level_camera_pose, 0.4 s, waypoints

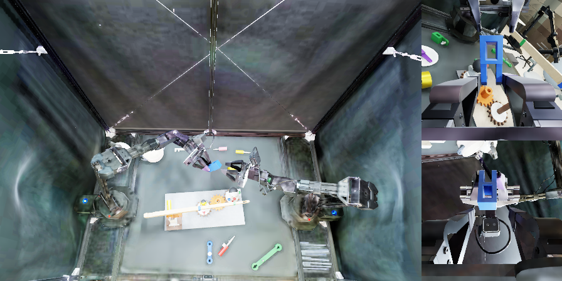R 87 998 364, -92 15 37, -40 -51 -76, 44. L 12 1044 380, 75 30 -59, -39 -52 -76, 24. Camera 1256, 2 90 45, 100 -2 0
R522749341408515537460449424044 L503761345575530441461448424024

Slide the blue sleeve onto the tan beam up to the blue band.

R515752344408514537461448424044 L502763345575530441462447424000
